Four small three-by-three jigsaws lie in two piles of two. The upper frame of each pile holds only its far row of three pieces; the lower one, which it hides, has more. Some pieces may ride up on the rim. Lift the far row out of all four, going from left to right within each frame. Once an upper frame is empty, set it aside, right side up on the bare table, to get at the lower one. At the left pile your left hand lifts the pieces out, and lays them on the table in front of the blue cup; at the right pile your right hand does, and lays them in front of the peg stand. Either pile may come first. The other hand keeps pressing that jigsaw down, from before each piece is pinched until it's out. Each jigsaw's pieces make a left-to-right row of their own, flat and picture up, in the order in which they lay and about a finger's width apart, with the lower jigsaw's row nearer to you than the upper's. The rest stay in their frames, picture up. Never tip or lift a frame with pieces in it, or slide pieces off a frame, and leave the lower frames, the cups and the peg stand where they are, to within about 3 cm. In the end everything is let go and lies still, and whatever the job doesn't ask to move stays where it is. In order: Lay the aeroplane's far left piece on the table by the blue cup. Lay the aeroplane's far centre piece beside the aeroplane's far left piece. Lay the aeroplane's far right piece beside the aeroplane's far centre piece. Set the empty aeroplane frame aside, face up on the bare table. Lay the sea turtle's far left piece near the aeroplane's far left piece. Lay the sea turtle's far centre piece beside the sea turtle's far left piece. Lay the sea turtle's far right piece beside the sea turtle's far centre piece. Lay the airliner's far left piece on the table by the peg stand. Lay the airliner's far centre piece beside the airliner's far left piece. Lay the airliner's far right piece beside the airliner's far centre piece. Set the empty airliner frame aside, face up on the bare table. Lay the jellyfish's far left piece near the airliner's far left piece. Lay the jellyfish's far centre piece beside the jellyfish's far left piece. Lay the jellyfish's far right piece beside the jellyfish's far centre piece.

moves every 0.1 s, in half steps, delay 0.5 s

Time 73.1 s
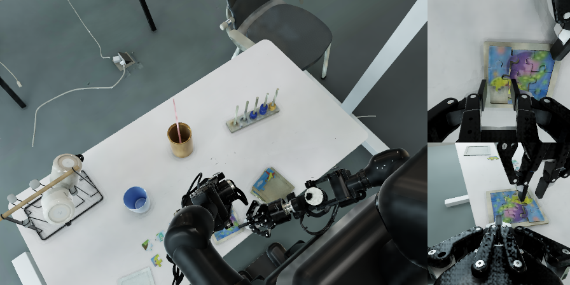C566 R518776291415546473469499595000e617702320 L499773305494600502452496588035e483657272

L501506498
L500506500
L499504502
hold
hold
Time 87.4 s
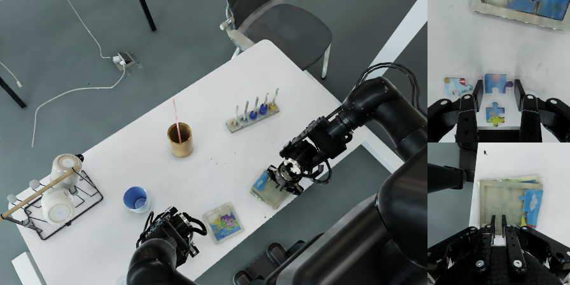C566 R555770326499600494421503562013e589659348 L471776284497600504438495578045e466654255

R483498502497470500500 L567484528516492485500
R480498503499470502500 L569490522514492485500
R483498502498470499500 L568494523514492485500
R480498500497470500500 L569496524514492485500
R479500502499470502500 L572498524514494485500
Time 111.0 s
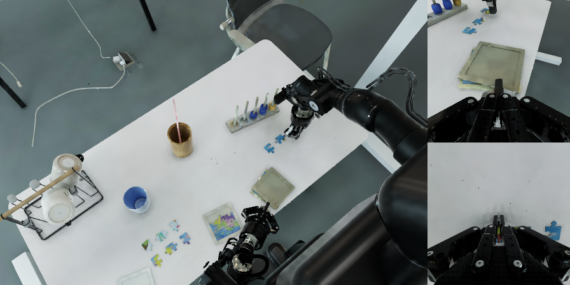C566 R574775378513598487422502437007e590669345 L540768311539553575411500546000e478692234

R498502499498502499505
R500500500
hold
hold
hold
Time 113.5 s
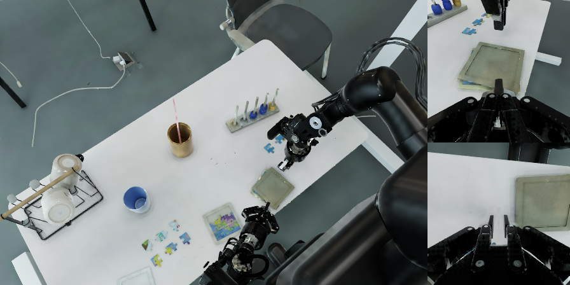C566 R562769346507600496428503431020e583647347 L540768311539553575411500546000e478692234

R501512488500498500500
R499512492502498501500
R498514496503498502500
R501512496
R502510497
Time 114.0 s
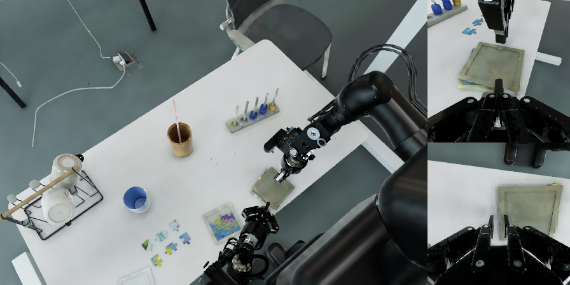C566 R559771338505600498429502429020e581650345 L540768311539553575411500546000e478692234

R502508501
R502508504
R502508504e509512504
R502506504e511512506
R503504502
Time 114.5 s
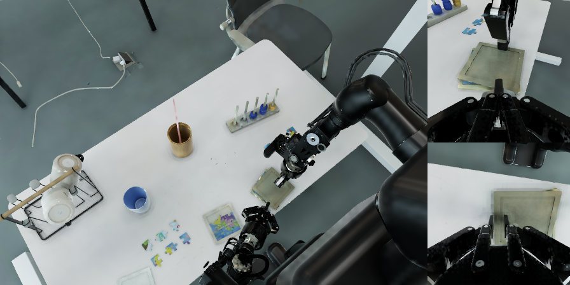C566 R558774336504600499431502428020e580652345 L540768311539553575411500546000e478692234

R502502504
R502502504
R502502504
hold
hold
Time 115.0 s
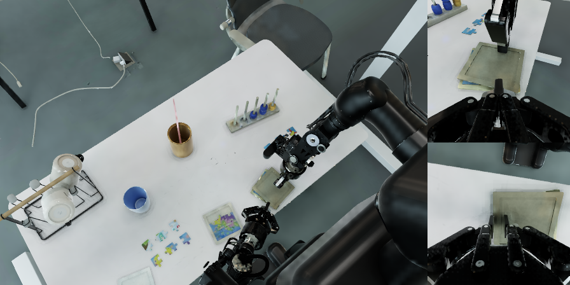C566 R558776336504600499431502428020e581654345 L540768311539553575411500546000e478692234

R502502501500500500487
R502502501500500500487
R503502502501500498492
hold
hold
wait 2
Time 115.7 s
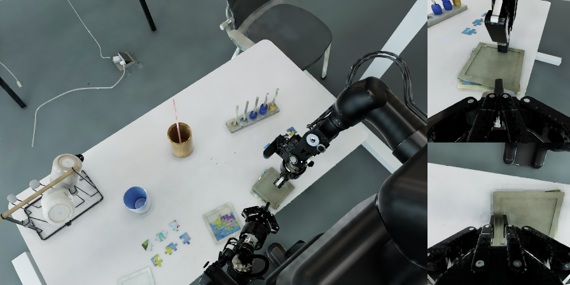C566 R558776336504600499431502428013e581654345 L540768311539553575411500546000e478692234

R497498500
R497496500
R497486500
R498478499
R518480513
R537486528
R552492541
R554496541
R558498543
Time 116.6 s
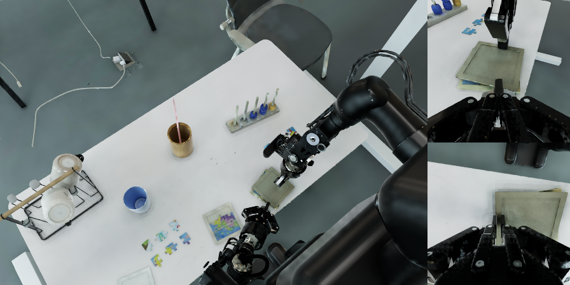C566 R558774337505600500431503428009e582653345 L540768311539553575411500546000e478692234

R556498542
R556498542
R556498542
R558500543
R558502543
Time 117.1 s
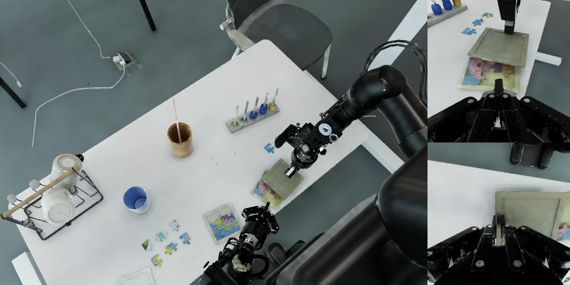C566 R568772345504600500431503427009e588649349 L540768311539553575411500546000e478692234

R556502542
R556502542
R556502545e545502506
R558502543e545504506
R556502542
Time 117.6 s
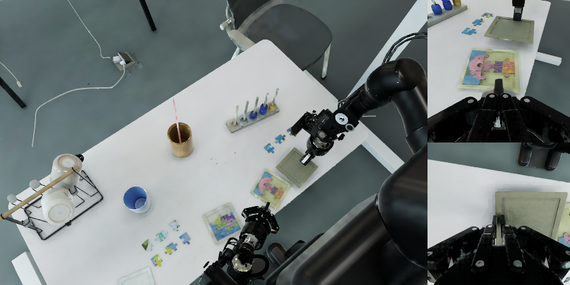C566 R582772355504600499432503427009e598647352 L540768311539553575411500546000e478692234

R558504543
R558504543
R558506543
R554506541
R549506534
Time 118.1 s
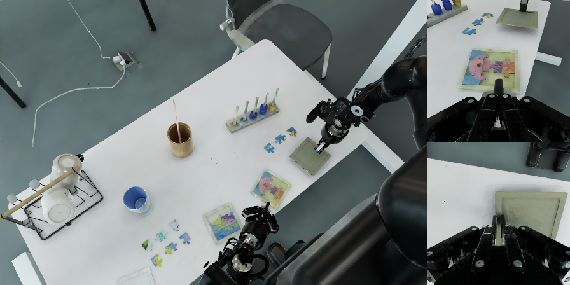C566 R595772366504600499432503427009e607647354 L540768311539553575411500546000e478692234

R538506526
R530506520
R525506516
R522504514
R519504512
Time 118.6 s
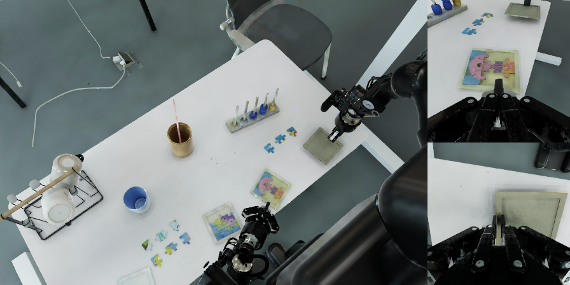C566 R608773376504600499431502427009e613650354 L540768311539553575411500546000e478692234

R514504508
R512506507
R512506507
R512508507
R508508503
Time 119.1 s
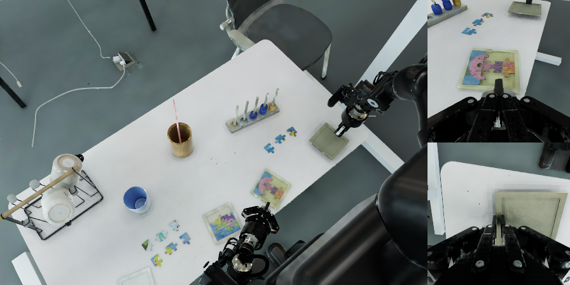C566 R615775381504600500431503428009e615653354 L540768311539553575411500546000e478692234

R503504500498500499511
R498502499499500502511
R497502500499500502508
hold
hold
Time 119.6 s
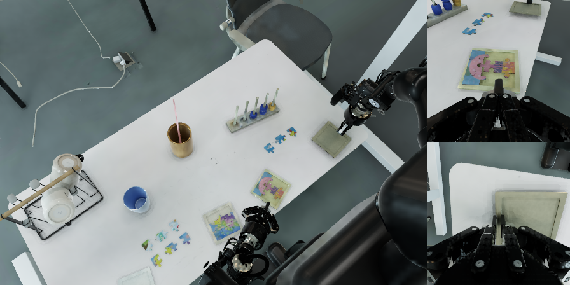C566 R618776383504600500431503428009e616655353 L540768311539553575411500546000e478692234

hold
hold
R500490500500498500500 L503502500
R501480498500496497500 L504502501
R484474488500496497492 L507502500
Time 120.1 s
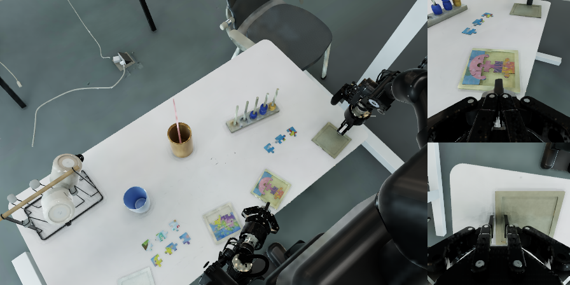C566 R618776383504600499431502428019e616656353 L540768311539553575411500546000e478692234

R465474474498496499492 L507502500
R450480463497496500495 L507504500
R448486459498496499500 L508506499
R444492455 L508506499
R439492454498496499500 L510504500
R442494457497494498500 L510504500
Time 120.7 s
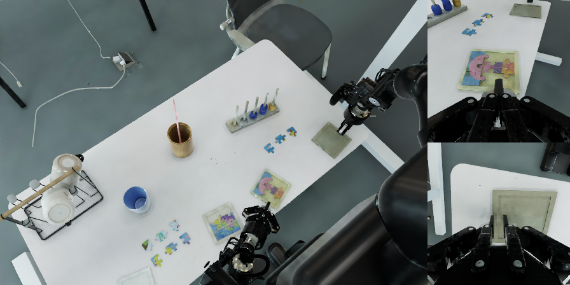C566 R616773381506600499433503426015e615652354 L541768311539553575411500546000e478693235

R441494456496494499500 L510504500
R444496455 L510506500
R442496454498496499500 L510506500
R442498454498494499500 L511506498
R442498454497494498500e474504495 L510506500
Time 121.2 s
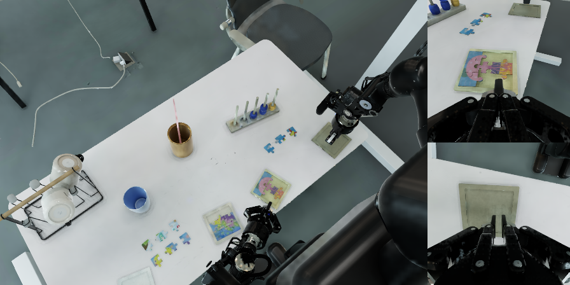C566 R603770371508600498435504424012e609646354 L542769312539553575411499546000e479694235

R444500455497494498500e474508495 L510506500
R445500454498494499500 L510506500498498499500
R448502453498494499500 L508506499
R444500455498494499500 L507506500
R444500455497494498500 L506506502
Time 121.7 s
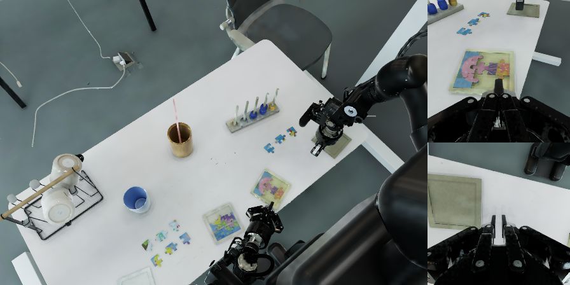C566 R588769360509600497438503422012e601645353 L544769312539553576411499546000e481695235

R444502455497494498500 L507504500e507508490
R443504460 L507504500e508508489
R442504457498496499500 L507506498
R444504455498494499500 L506506499
R445504456498494499500 L504504501
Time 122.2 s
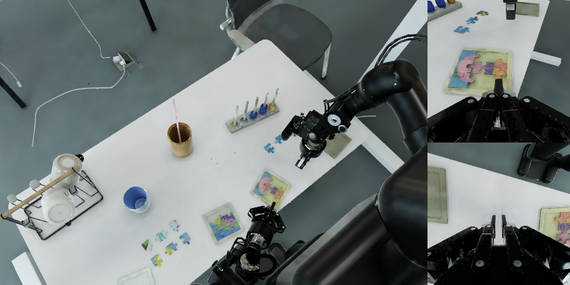C566 R574769349511599496441503420012e592647351 L546771312538553575411500545000e482696236

R445506456498494499500 L504504501
R444508455498494499500 L504504501
R445510456 L504502501
R452510461498496499500 L504502501
R468508473 L504502501
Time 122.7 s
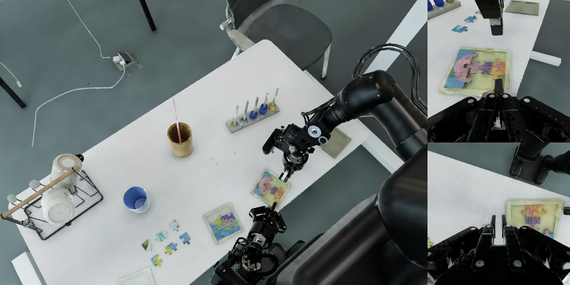C566 R560770338513599494444503417012e582650346 L547772312538553575411500545000e484697235

R474510478498496499500 L504502501
R476510479 L504502501
R476510479 L504502501e506506489
R484508485500498497500e496520489 L503502500e507506488
R489508492e499520492 L501504496
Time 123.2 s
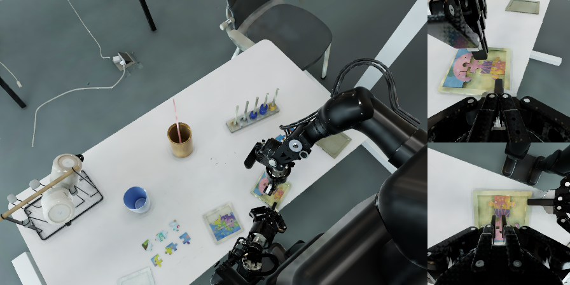C566 R547772328514599494447502415012e572655339 L547773312538554575411500545000e484698235

R490512493 L500504497
R492512494498498499500
R495508494
R500508497 L502504501
R500508500 L502508501
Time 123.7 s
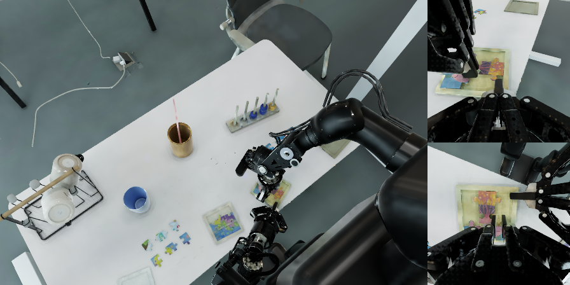C566 R542774324516598493449503414012e569660335 L548773312538553576411500545000e485698234

R500508500 L502506501
R500508500 L503502500
R502506501 L503502500
hold
hold
